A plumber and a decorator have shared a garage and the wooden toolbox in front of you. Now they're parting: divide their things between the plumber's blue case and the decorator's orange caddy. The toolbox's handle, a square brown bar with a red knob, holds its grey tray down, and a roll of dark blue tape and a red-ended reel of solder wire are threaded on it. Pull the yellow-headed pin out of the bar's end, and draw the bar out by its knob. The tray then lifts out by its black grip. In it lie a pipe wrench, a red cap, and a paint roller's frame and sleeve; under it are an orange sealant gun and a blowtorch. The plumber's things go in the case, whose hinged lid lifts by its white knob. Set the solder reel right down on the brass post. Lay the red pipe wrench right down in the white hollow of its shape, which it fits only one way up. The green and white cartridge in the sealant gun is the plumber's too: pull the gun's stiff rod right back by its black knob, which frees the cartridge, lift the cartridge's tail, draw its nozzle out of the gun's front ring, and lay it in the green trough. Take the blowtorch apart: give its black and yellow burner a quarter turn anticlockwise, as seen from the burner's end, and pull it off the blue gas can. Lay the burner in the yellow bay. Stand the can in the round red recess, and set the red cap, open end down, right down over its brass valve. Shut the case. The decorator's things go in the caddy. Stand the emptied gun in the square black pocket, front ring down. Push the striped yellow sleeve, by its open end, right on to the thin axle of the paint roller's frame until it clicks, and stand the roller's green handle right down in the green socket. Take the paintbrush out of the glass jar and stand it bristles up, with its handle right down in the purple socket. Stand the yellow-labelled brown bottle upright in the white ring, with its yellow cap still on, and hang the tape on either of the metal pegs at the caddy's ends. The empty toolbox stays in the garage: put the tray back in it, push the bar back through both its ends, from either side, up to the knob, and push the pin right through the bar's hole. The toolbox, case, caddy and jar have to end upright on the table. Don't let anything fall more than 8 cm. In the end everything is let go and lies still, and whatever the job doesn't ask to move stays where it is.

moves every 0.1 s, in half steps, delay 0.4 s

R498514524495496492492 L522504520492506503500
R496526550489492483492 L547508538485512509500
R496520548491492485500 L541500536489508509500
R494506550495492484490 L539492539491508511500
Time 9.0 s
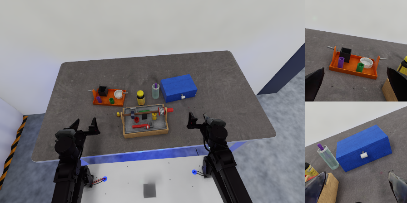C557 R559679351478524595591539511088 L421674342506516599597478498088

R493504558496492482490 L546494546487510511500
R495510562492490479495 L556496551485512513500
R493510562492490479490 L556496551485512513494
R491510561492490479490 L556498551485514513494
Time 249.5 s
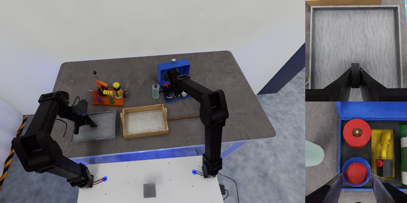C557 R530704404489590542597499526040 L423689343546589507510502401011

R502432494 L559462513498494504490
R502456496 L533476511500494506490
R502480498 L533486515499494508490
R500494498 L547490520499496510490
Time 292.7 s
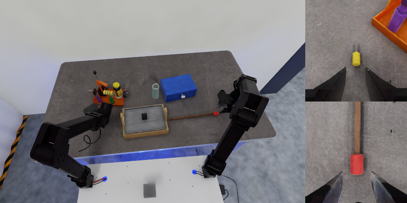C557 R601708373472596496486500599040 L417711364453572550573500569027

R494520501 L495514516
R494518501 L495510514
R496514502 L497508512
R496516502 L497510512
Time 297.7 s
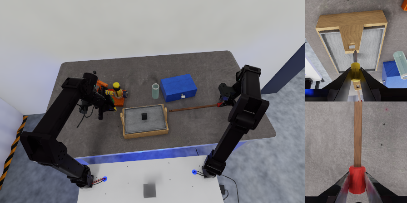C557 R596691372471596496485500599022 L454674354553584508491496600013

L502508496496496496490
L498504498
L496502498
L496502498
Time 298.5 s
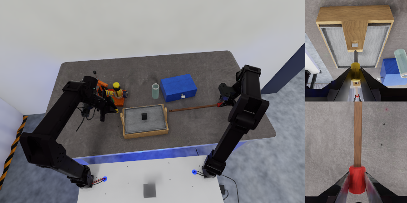C557 R596691372471596496485500599022 L456677353558581508487499599013

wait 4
R496498500
R490498499
R484498499
R482502499498502502490
R480504498
R476504498
R474502498
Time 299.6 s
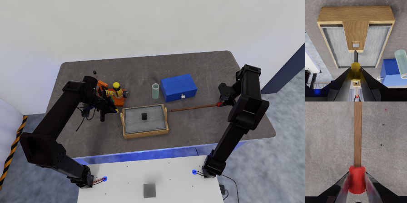C557 R596691372471596496485499599022 L456677353558581508487500599013

R476502500
R464504497
R450504494
R434504493
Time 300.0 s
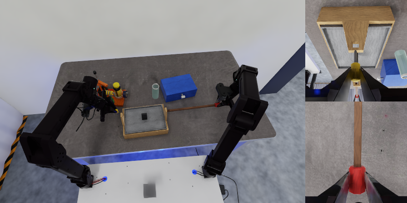C557 R592691371470595495485500599022 L456677353558581508487500599013

R426504492
R446504496
R446502494
R437504491
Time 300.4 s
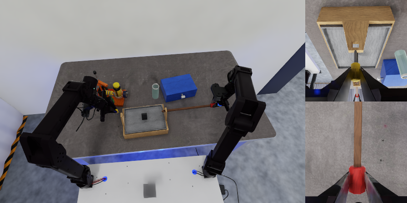C557 R584691370470595496485500599022 L456677353558581508487500599013

R448502494
R446504494
R437504491
R446502496
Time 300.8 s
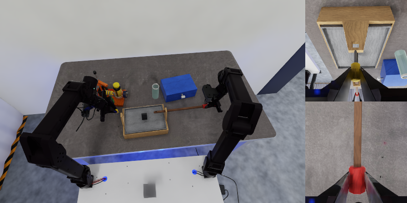C557 R573691369471596496485500599022 L456677353558581508487500599013

R446502494
R436504493
R446504496
R450504494
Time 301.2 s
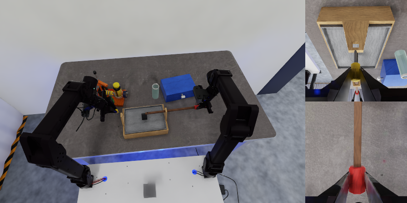C557 R562690367471596496485500599022 L456677353558581508487500599013

R450504494
R446502496
R470502498
R476502500
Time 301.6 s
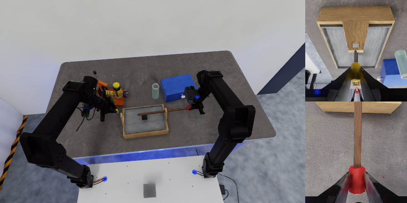C557 R552691366471595495484500599022 L456677353558581508487500599013

R476504500
R472502500
R478502500
R480504502
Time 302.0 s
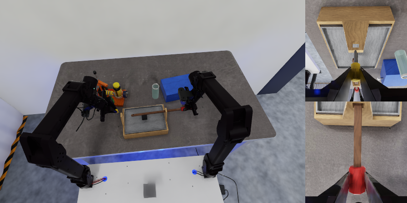C557 R544691364471595495485501599022 L456677353558581508487500599013

R482502503
R482502503
R482502503
R486502503
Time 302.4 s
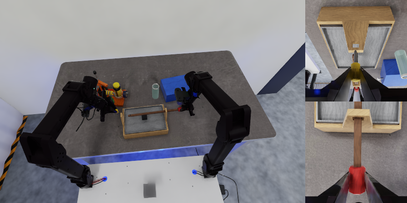C557 R540691364471595495485501599022 L456677353558581508487500599013

R492502503
R496502504
R496502504
R498502506
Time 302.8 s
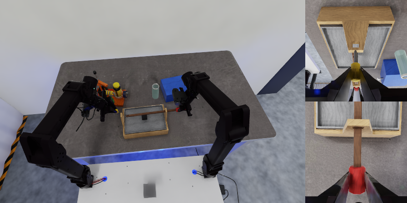C557 R537691363471596495486501599022 L456677353558581508487500599013

R498502504
R500502504
hold
hold
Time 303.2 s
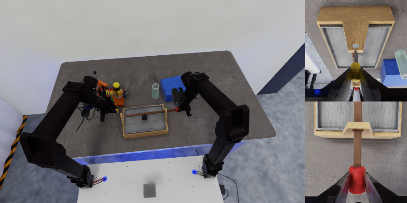C557 R536691363471596495486501599022 L456677353558581508487500599013

hold
R496500500
R492500497500500502490
R488500495
R484500495500502502490
R478500494
R478500494
R476500494
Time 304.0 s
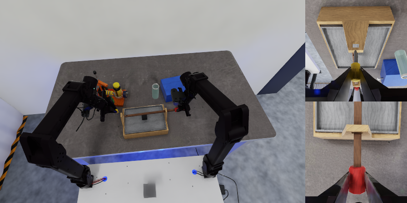C557 R535691363471595495485500599022 L456677353558581508487500599013

R476500496
R476500496
R480498496
R482498497
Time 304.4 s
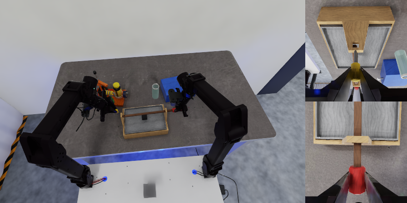C557 R532691363470595496486500599022 L456677353558581508487500599013

R484498497
R482500497
R482498497
R488498497
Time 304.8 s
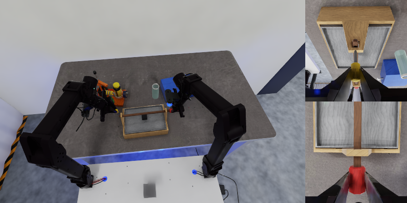C557 R528691362470595496487500599022 L456677353558581508487500599013

R494498498
hold
hold
hold
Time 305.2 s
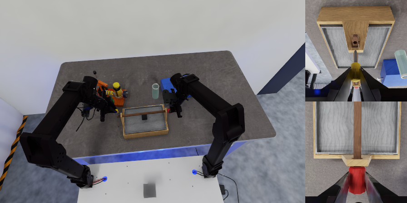C557 R525691362470595496487500599022 L456677353558581508487500599013

L498506500
L498512500
L498514502
L500512502
L500512502
L500512504
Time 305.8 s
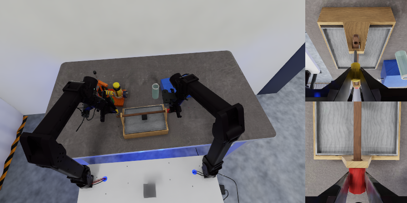C557 R524691362470595496487500599022 L456677352558581507487500599013

L500514504
L500516504
L500518502
L500516502
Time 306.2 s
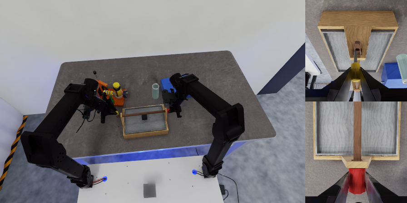C557 R524691362470595496487500599022 L456681352558581507487501599013

L500516502
L500510502
L500510502
L500514502
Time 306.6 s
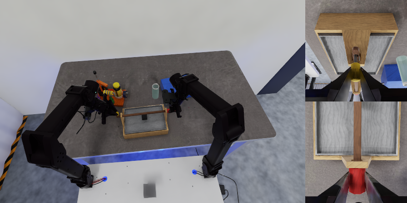C557 R524691362470595496487500599022 L456684352558581508487500599013

L500512502
L500506502
hold
hold
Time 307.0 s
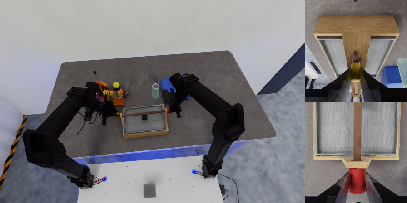C557 R524691362470595496487500599022 L456686352558581508487500599013

hold
R498500500500500502521 L500502500502500502516
R498500500500500502522 L500502500502500502516
R500500500500502500518 L500502500502500502513
R508502503
R508504503 L500496500
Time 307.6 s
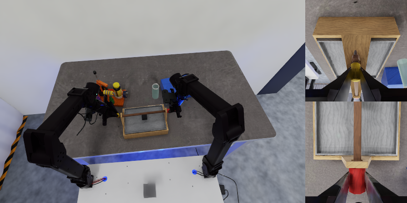C557 R524691362470595496486500599023 L456687352558581508487500599014

R506502502
R504502502
R508478503 L490476499
R514452501 L480456498
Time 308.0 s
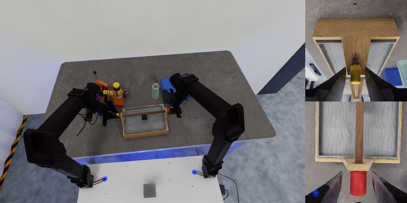C557 R523691361469595495485500599042 L456688352557581508487500599027

R518436501 L472442496
R518436499 L471444490
R516438497 L473444488
R516438497 L475444488
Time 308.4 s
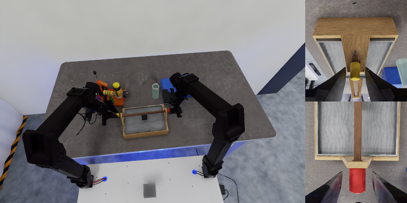C557 R524690362470595496486500599042 L455686352557581508487499599027

R512464497 L485466491
R506490495 L495490494
R502502496 L500500496
hold
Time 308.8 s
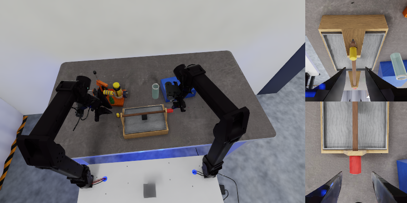C557 R527677363469595497488499599042 L450675353557582510486498599027

hold
hold
hold
hold
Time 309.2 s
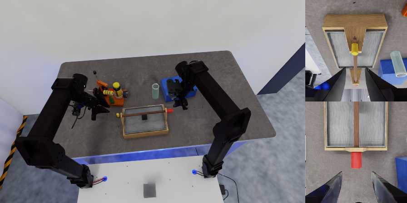C557 R528673362470595496487500599042 L448671352557582509486499599027

hold
hold
hold
hold
hold
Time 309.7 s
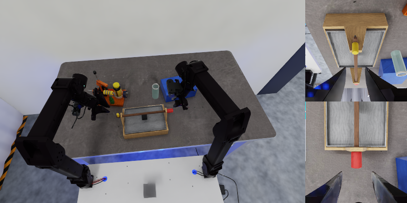C557 R529673362470595496487500599042 L448671351557581509487499599027

hold
hold
hold
hold
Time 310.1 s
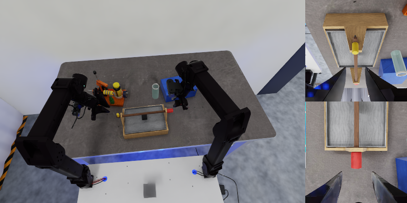C557 R528673362470595496487500599042 L448671351557581509487499599027

hold
hold
hold
hold
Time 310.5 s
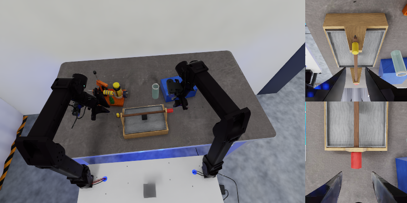C557 R528673362470595496487500599042 L448671351557581509487499599027

done
